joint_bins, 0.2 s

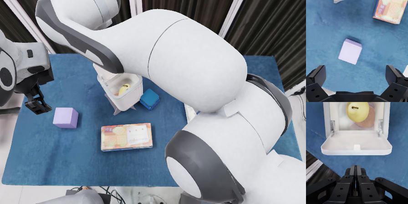R joints 32 36 15 -71 -9 106 136, 544 239 269, 1 -1 -100, -71 71 -1, 1. L joints 21 -37 -2 -152 -2 115 38, 328 354 302, 0 0 -100, -90 -44 0, 85. Camera 123 14 864, 36 3 -93, 10 -100 0

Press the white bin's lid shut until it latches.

124 117 129 104 130 140 128 1 128 128 128 128 128 128 128 255
